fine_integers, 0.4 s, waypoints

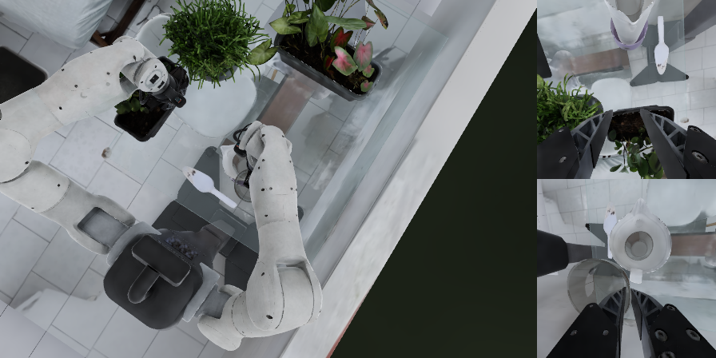R 350 -44 312, -19 -1 -98, 98 5 -19, 6. L 389 297 335, 4 0 -100, -99 12 -4, 43. Camera 302 -111 1191, 6 4 -100, 58 -82 0
34984,-4413,31188,-20710,-21708,2055,644,38927,29697,33538,-20644,23329,-412,4284

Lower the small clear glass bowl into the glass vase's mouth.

37829,-19,30808,-20518,-21952,2062,0,39033,30386,33714,-20792,23294,-244,4308
